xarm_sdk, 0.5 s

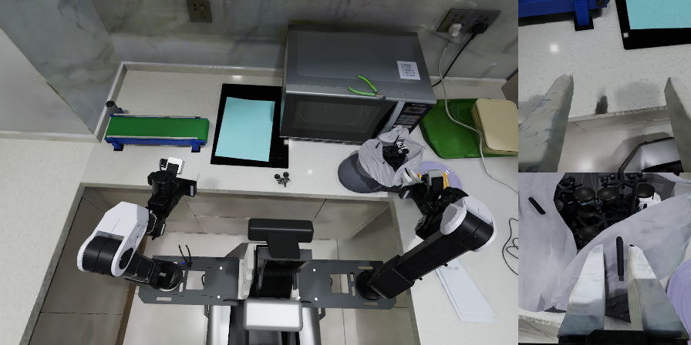R 333 -442 155, 95 14 -26, 15 -99 1, 20. L 306 283 147, 85 -17 -51, -19 -98 0, 65. Camera -105 49 970, 46 0 -89, 3 -100 2
right.set_servo_cartesian([332.6, -441.9, 155.1, 177.1, -74.7, 11.6])
right.set_gripper_position(168)
left.set_servo_cartesian([306.3, 283.0, 146.5, 180.0, -59.5, -11.1])
left.set_gripper_position(545)

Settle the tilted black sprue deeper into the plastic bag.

right.set_servo_cartesian([332.7, -441.9, 154.7, 179.0, -75.2, 9.8])
right.set_gripper_position(0)
left.set_servo_cartesian([306.5, 282.9, 146.6, 180.0, -59.6, -11.0])
left.set_gripper_position(547)
